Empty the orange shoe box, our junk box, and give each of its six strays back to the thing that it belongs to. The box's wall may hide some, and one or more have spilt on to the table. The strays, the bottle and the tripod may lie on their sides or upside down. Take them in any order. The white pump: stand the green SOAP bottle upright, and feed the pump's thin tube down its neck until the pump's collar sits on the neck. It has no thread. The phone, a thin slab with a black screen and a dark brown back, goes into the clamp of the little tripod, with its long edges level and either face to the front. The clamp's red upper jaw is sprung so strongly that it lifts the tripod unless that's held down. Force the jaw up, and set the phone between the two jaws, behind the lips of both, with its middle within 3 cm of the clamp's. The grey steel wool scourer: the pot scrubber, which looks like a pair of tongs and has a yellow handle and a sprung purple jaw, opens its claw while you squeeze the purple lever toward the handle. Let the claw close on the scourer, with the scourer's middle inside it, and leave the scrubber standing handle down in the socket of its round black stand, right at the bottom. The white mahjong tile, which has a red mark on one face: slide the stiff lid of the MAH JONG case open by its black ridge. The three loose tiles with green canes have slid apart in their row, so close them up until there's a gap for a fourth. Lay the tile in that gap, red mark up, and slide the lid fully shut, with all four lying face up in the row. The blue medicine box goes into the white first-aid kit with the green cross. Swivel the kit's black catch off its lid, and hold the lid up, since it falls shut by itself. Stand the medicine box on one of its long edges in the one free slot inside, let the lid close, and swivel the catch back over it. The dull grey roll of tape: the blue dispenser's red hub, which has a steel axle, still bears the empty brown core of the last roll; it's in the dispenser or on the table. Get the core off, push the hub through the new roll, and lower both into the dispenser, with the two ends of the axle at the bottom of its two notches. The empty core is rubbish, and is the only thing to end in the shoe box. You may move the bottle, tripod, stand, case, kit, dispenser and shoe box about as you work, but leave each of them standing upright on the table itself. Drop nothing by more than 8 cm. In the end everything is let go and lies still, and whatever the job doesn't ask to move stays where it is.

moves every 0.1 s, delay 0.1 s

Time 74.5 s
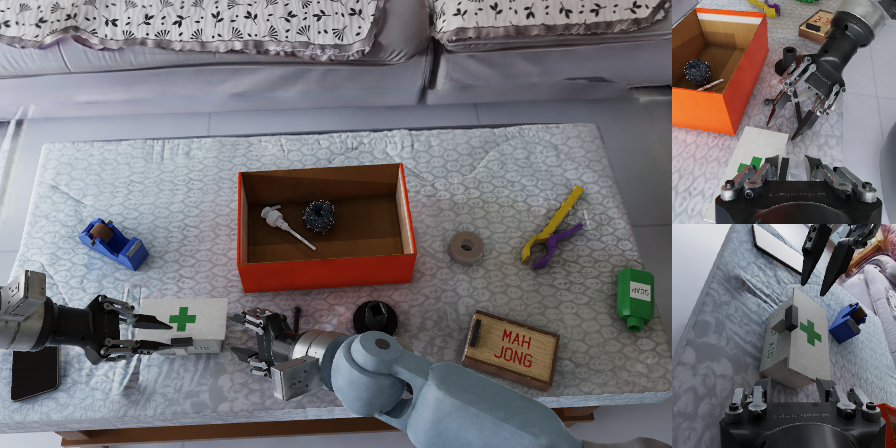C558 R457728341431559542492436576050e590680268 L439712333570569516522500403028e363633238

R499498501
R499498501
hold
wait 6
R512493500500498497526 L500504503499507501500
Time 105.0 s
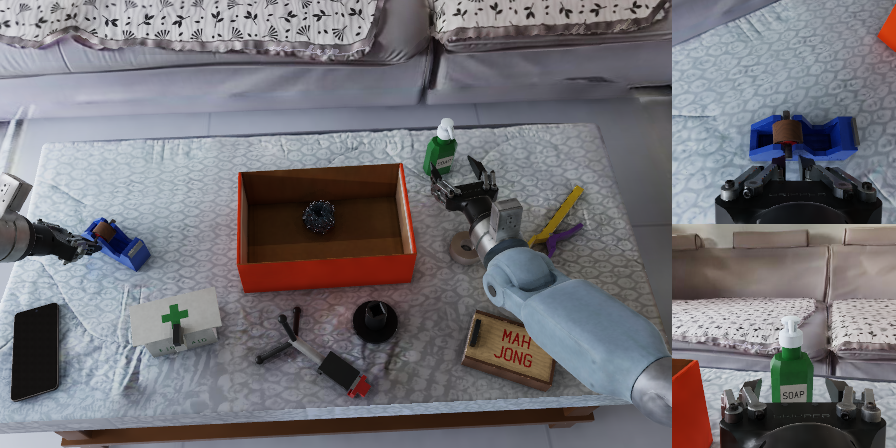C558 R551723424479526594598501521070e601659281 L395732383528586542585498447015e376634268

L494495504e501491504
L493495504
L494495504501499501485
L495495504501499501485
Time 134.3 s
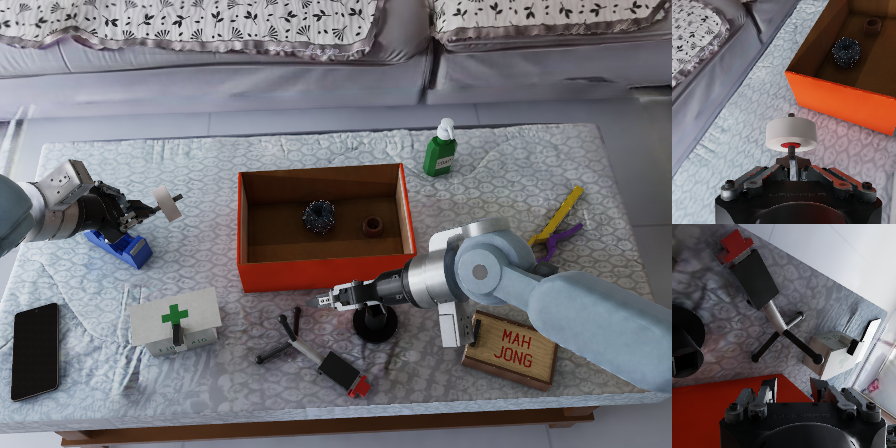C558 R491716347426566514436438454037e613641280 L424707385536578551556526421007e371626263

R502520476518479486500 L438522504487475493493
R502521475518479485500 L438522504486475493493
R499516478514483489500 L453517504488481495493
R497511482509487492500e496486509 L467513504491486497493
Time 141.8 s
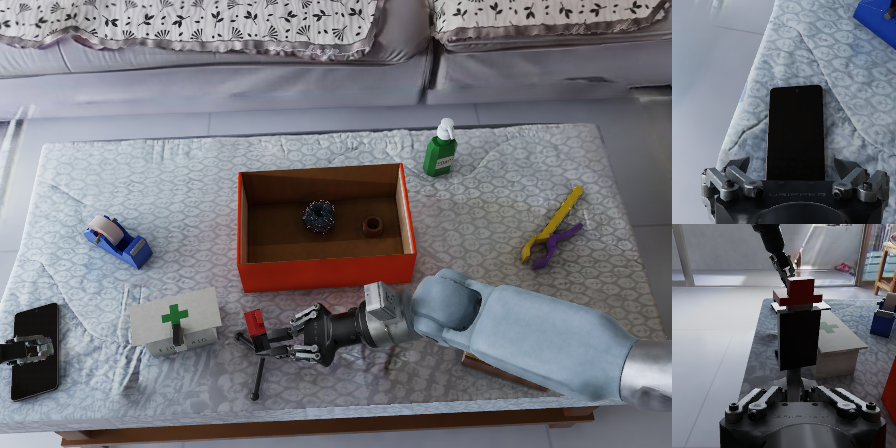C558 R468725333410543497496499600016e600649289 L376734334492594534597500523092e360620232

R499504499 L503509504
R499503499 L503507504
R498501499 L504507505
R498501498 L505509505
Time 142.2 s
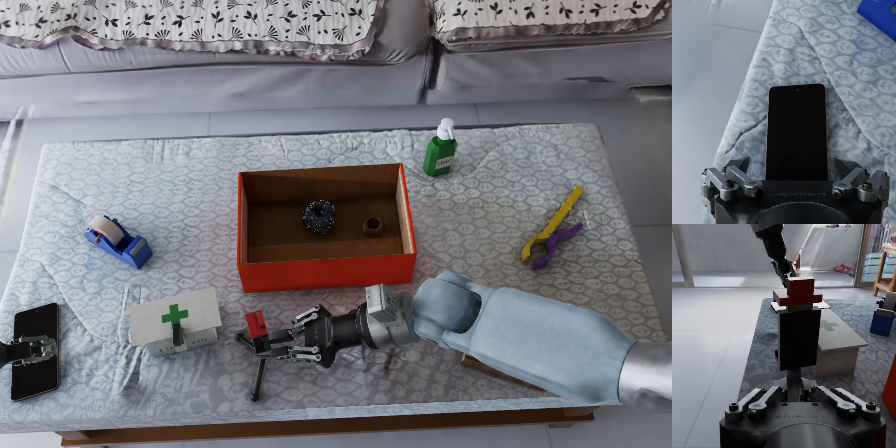C558 R468726333409542497496499600016e600650289 L375738335492594533597500523092e361621235

R499501498 L504509504
L504508504
L504506503e502496509
L505504503e502495508
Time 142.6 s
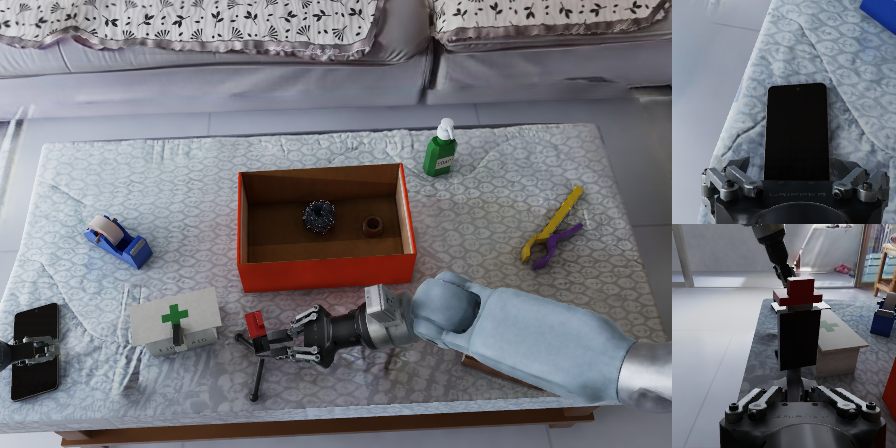C558 R468726333409542497496499600016e599650289 L375741335492594533597500523092e361622237

L504501504
L505500505501500499460
L505500503501500499460
L504500502500501500460
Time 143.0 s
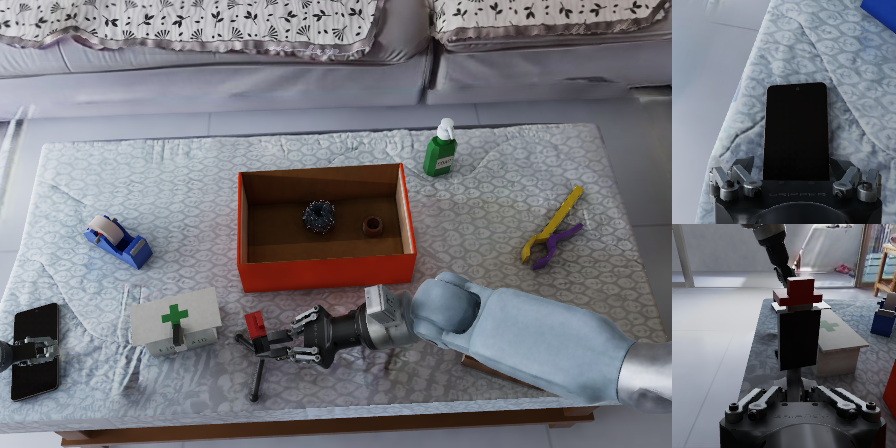C558 R468726333409542497496499600016e599650289 L375741336492594534597499524077e361621238

L504500501500501500460
L504501501500501500460
L504501501500501500460
L504500501
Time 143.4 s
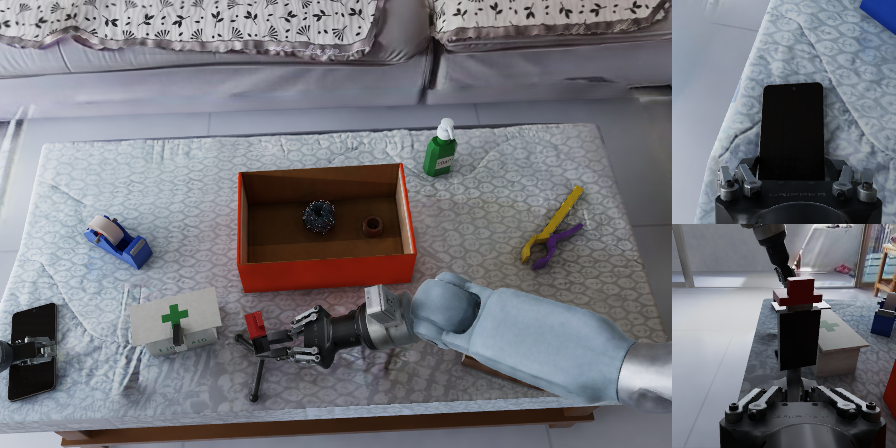C558 R468726332409542497496499600016e599650289 L375741336493594534597499523072e361621238

L504500501
L504501501
L504501501
L504500501
L504500501
L504501501
L504501501
L504500501
L504500501
L504501501
L504501501
L504500501
L504487501
L504474501
L514458503502500495490
L525450502504499491490
L534449500505499487490
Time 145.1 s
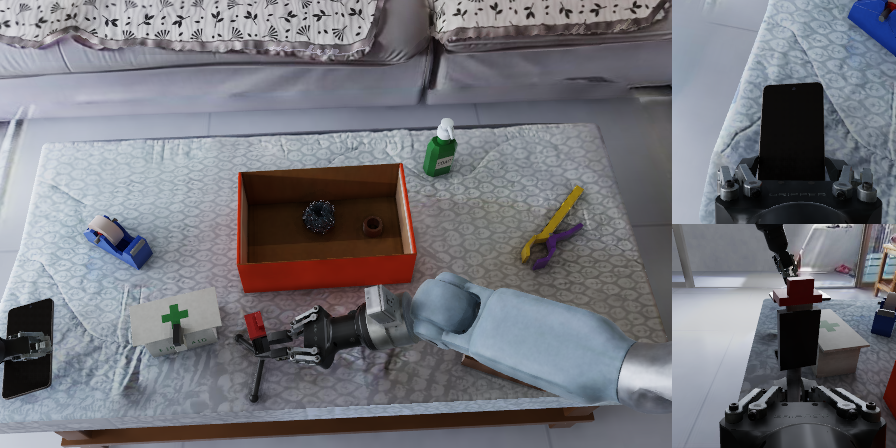C558 R468726332409542497496499600016e599650289 L379731335496594533597495524072e360619233

L538452498505500486490
L542457497505500485490
L546460496506500483490
L548470495506500483490
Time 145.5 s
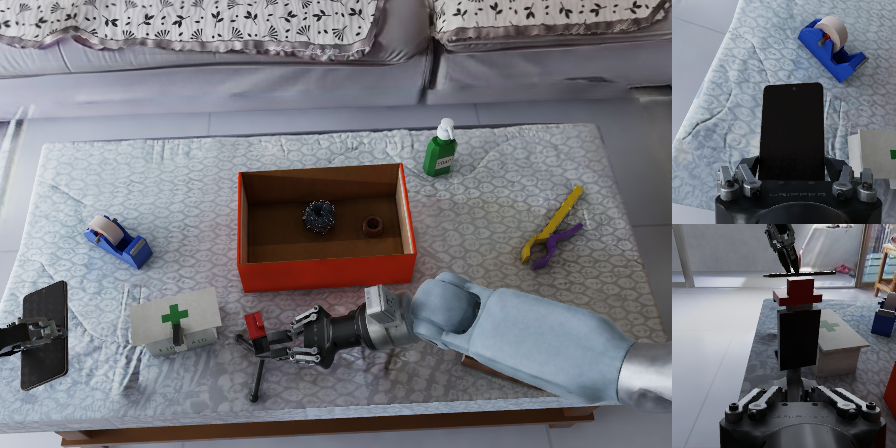C558 R468726332409542497496499600016e599650289 L394714333515591539593474524072e359616222

L548478494505499483490
L551487492505499482490
L550494490505499482490
L551499487504500482490
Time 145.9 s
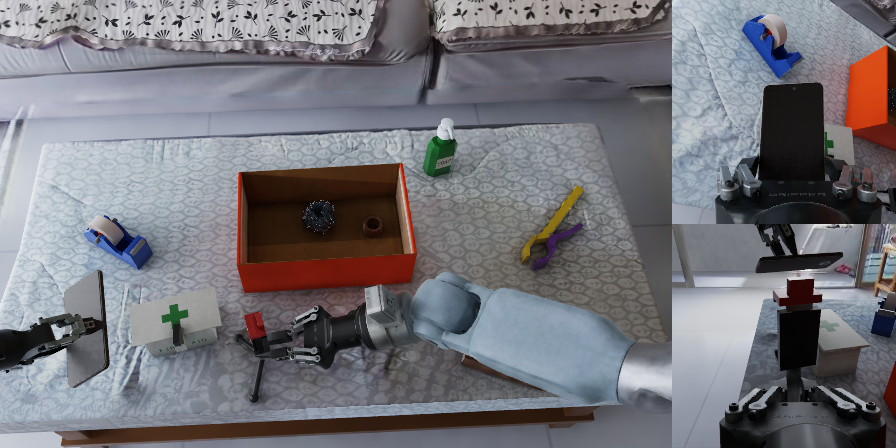C558 R468726332409542497496499600016e599650289 L413706331536580547583449522072e359616215

L551500488504500482490
L551501488503499482490
L551503487503499482490
L553505488504500482490
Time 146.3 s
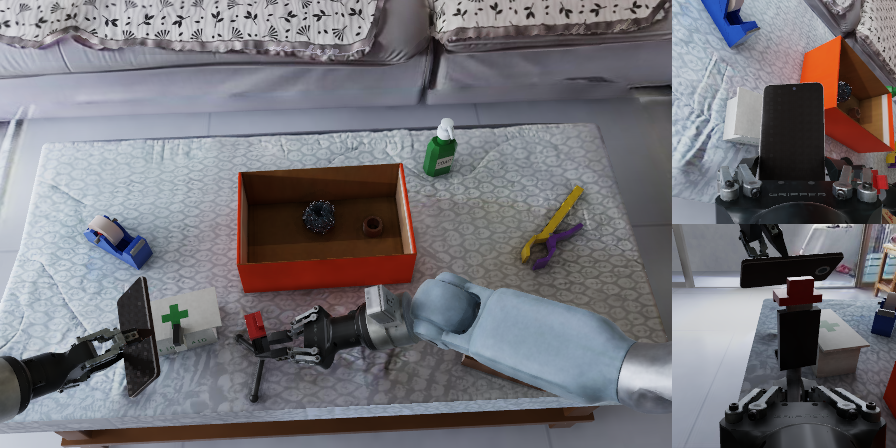C558 R468726332409542497496499600016e599650289 L432706328554565554567428520072e359616215

L555509487504501482490
L554514487503501483490
L554517486503501483490
L543515489502501486490e504524528
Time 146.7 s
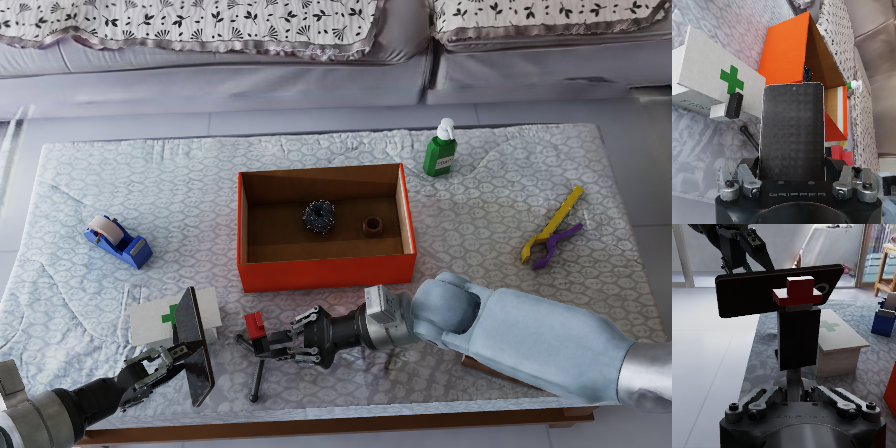C558 R468726332409542497496499600016e599650289 L453709325567545559546412514072e359619223

L532514490501501489490e505524519
L517505498501500494490
L509502498
L504497502
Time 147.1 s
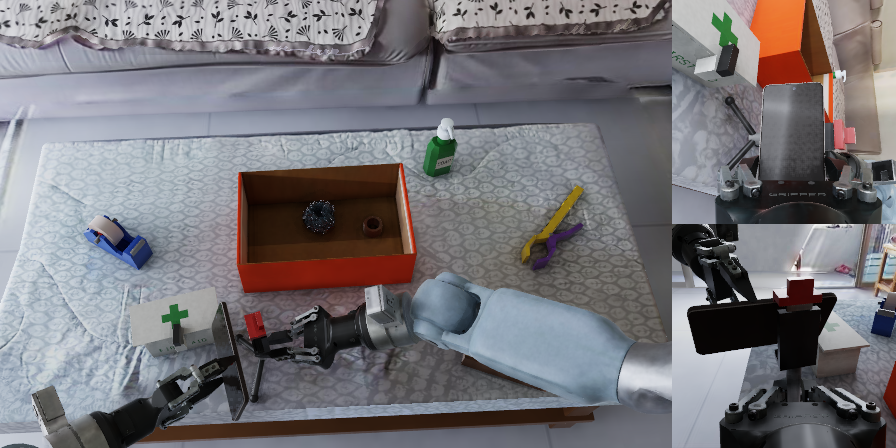C558 R468726332409542497496499600016e599650289 L463713322572536559536407512072e360625231

L504497502
L504497502
L504497501
L505497501
L505497501
L505497501
L505497501
L505497501
L504497501
L503498501
L502498500
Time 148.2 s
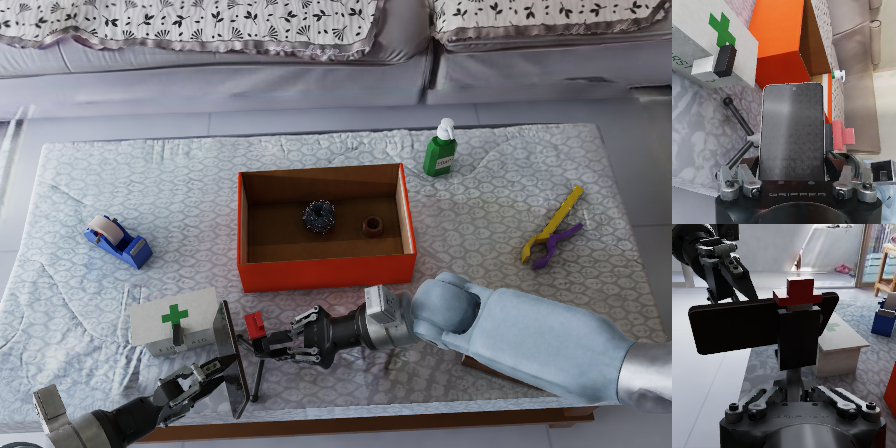C558 R468726332409542497496499600016e599650289 L463713323573535559535407512072e360625231

L502498500
L501499500
L501499501
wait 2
L502499501499500499490
L507499502
L512499504
L518498505
L523497506
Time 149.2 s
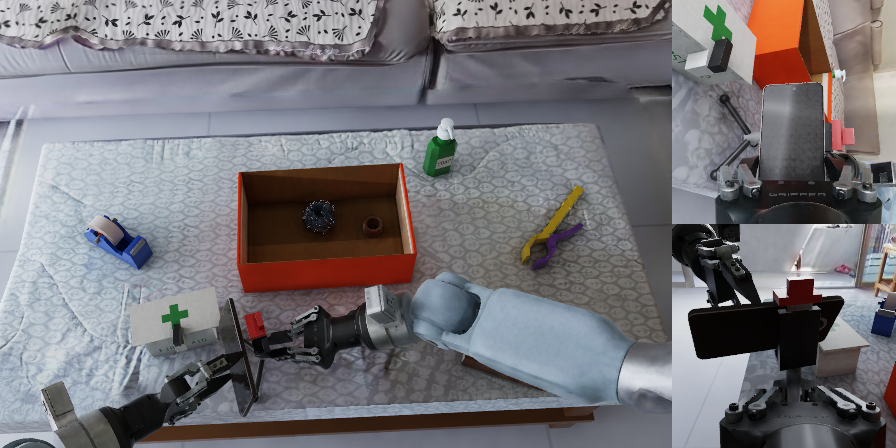C558 R468726332409542497496499600016e599650289 L466713324573535559535407513072e361626233

L516491503
L507486501
L502484501502500495490
L503481501503500490490
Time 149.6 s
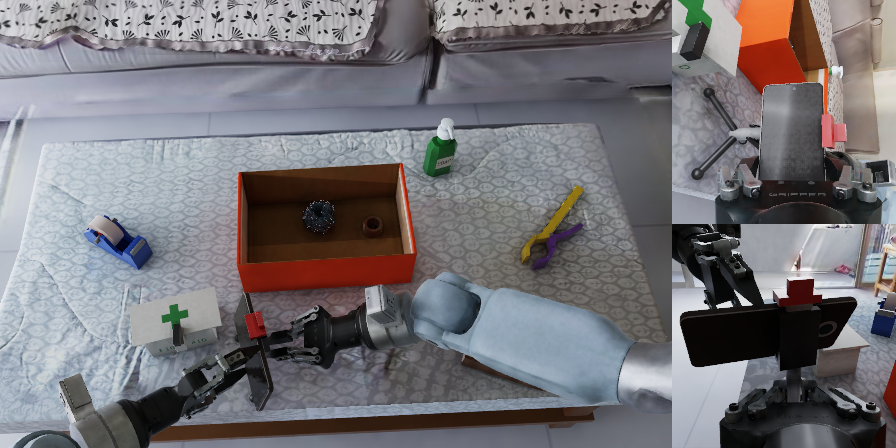C558 R468726332409542497496499600016e600650289 L471710325573534559533407513072e361628236

L500491501502499493490
L501494502502499493490
L503492502503500490490
L504495502503500488490
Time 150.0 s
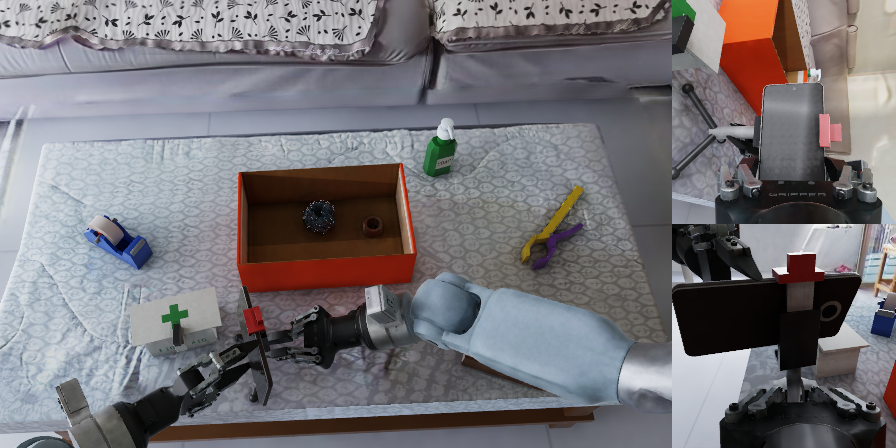C558 R468726332409542497496499600016e600650289 L472706325577523560522403509072e362629236

L504499502503500488490
L503501502503500489490
L503501502504500489490e507521507
L502503501503500492490e506519505
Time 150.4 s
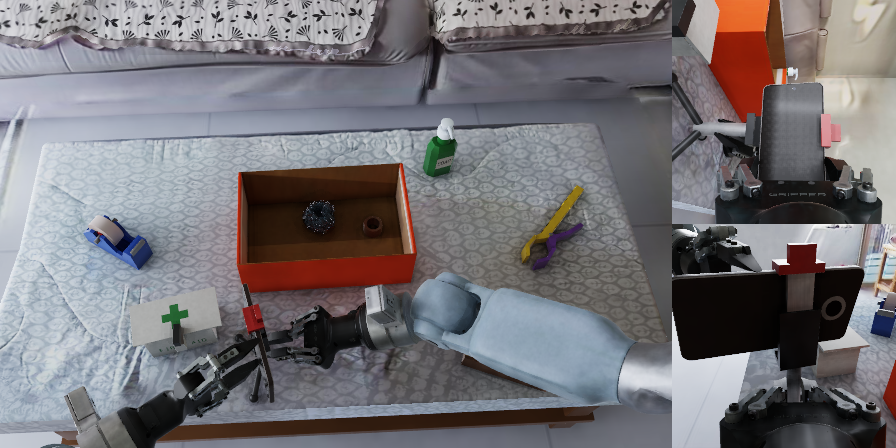C558 R468726332409542497496499600016e600650289 L474705326579507561505400504072e364635240

L502505501502500495490
L502503502501500497490
L501503501
hold
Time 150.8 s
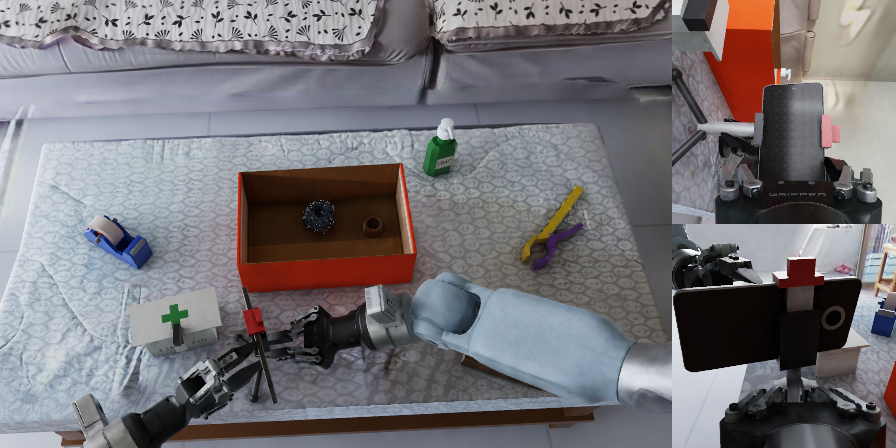C558 R468726332409542497496499600016e599650289 L474707326579501561499400502072e366640242

hold
hold
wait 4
L501500500500500500517
L501500500500500500517
